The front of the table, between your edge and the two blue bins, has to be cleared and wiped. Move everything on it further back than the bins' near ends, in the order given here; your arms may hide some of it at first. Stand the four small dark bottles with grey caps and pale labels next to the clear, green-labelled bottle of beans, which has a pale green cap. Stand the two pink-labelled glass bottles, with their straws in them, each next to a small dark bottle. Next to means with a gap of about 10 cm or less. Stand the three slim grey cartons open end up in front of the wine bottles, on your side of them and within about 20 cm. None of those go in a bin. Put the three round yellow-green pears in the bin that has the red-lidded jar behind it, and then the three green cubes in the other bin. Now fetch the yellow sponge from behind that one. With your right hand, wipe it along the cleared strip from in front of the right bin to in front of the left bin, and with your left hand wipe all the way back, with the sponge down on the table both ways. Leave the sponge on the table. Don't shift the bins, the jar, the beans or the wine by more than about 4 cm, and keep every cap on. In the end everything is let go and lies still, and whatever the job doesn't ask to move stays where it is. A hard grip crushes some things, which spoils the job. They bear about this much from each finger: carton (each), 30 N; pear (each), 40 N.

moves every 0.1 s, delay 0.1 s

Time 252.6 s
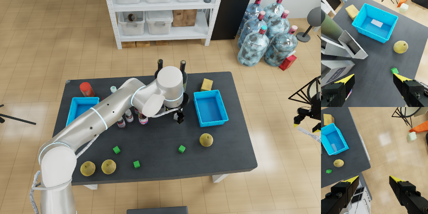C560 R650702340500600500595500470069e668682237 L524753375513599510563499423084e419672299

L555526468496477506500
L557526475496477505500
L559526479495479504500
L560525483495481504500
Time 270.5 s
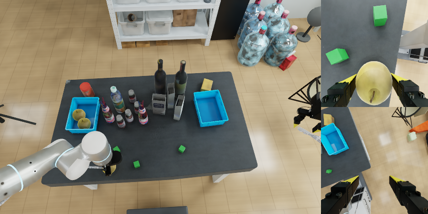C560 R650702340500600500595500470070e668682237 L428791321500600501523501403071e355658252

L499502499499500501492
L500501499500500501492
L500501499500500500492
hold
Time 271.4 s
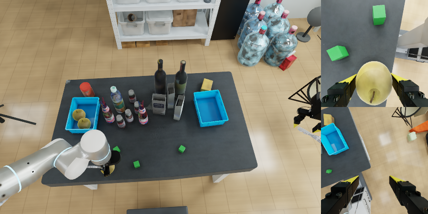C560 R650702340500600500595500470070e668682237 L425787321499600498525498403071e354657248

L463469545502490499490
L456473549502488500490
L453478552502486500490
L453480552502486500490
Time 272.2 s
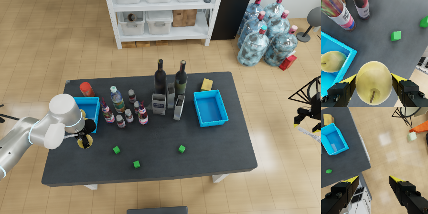C560 R650702340500600500595500470070e668682237 L392771356499600498557499418071e354659252

L480482569502486500490
L486481570502486500490
L494483571502487499490
L499483573502487499490
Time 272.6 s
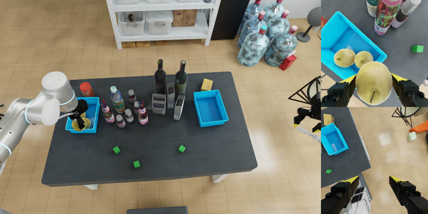C560 R650702340500600500595500470070e668682237 L384764381500600499572499431071e359665268

L502489573501488500490
L504494575502489500490
L505510566502490500490
L504523556501491500490
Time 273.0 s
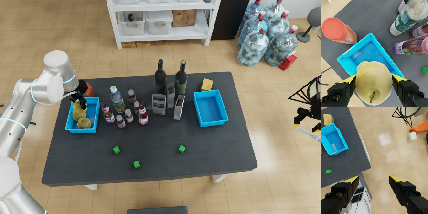C560 R650702340500600500595500470070e668682237 L383763407500600500583500444071e367675287

L503542534500493500490
L503555519501495500490
L502554505
L501548498
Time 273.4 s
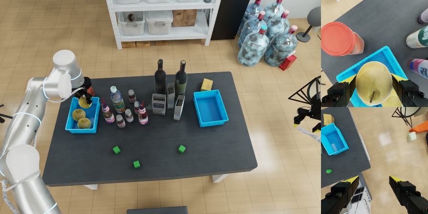C560 R650702340500600500595500470070e668682237 L384781417499600501587501450071e371685298

L501532498
L501521498
L500509500
L500503500
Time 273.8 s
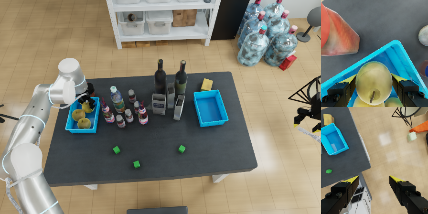C560 R650702340500600500595500470070e668682237 L384790416499600500587501450071e370689300

hold
hold
hold
R492506501500500500493 L500500500500500500514
R483512502500500500492 L500499500500500500511
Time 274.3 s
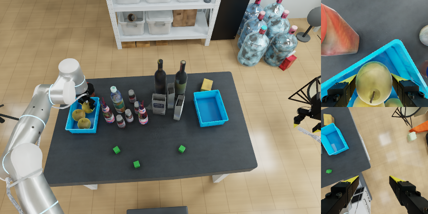C560 R649702341500600500595500470067e668682237 L384790416499600500587501450074e370689300

R468523503500501500495 L500487500500500500506
R457531503 L500476500
R450537502499501499500 L499454501
R448539502499502499500 L498440500
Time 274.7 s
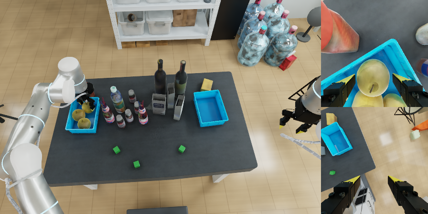C560 R633712343499600502594502466063e668682236 L384784415499600498587500450081e370686297

R447541502498501498500 L491438485
R447542502498501498500 L483443469
R447542501498502498500 L475452451
R447543501497503498500 L472456445
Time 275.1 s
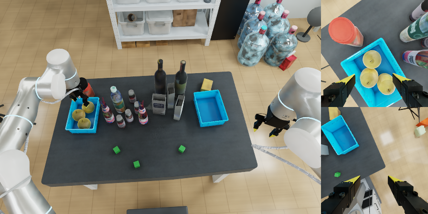C560 R611727344499600502592502462063e665677238 L379763404499600500587500450081e366674285

R447543501497502498500 L472458442
R449543501498502498500 L473459442
R449543500498503498500 L474459442
R449544500497503498500 L474459442
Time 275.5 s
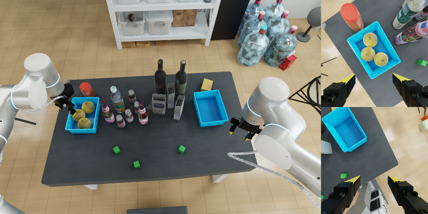C560 R588741346498600503590503457063e657667243 L370749382499600499587500450081e358662263

R449544500497503497500 L474458442
R450544500497503497500 L474458443
R451544500497502497500 L474459444
R452544501498503496500 L475460445
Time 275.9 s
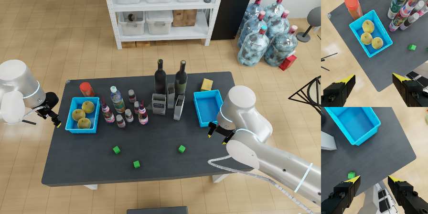C560 R566756347497600502588504452063e638653253 L361734359499600499587500450081e352657240

R451544501498503496500 L479466454
R450544500498501496500 L484472464
R451542502498501496500 L492484481
R450540503499501497500 L499492494
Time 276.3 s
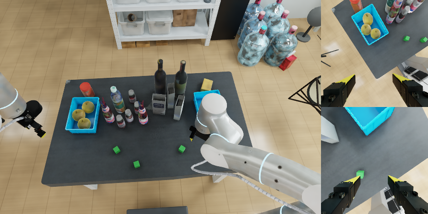C560 R545772348498600500585502447063e614644266 L354724344499600500587501451081e349656225

R458534503 L502497499
R466529501499500498500 L502498499
R482516501 L501498500
R494507500
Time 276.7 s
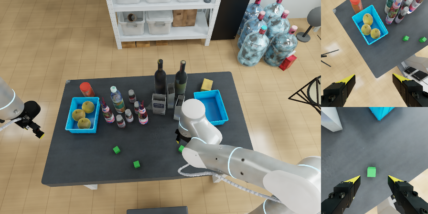C560 R532782349500600500584500446063e596642274 L355724344499600500587501451081e349656223

R498501501
hold
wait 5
R500509501500501500500
R499518501500502500500
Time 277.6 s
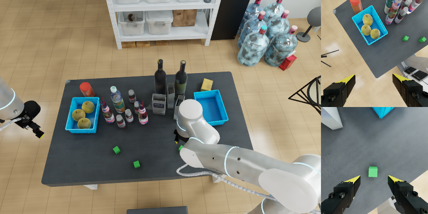C560 R531783349499600501584501446063e593643277 L355724344499600500587501450081e349656223

R501530500499502499500
R502536499499502499500
R504532497
R505525496
